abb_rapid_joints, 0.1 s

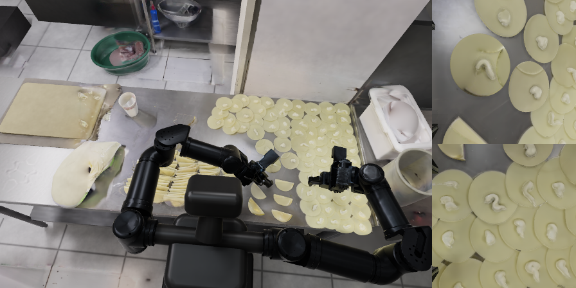R joints 84 -80 -81 -110 -153 67 -66, 282 -451 80, 10 -2 -99, -19 -98 0, 97. L joints 100 179 79 -95 121 28 55, 349 -214 9, 37 -42 -83, -75 -66 0, 98. Camera -118 -15 1148, 47 2 -88, 8 -100 2
T_ROB_R: MoveAbsJ [83.8,-79.9,-81.4,-110.3,-153.4,67.4,-66.1], vmax, fine, tool0;
T_ROB_R: g_MoveTo 97.4;
T_ROB_L: MoveAbsJ [99.8,178.8,79.4,-94.8,121.4,28.2,54.5], vmax, fine, tool0;
T_ROB_L: g_MoveTo 98.0;

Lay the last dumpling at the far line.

T_ROB_R: g_MoveTo 97.7;
T_ROB_L: MoveAbsJ [98.9,178.6,80.4,-95.5,122.7,28.8,55.4], vmax, fine, tool0;
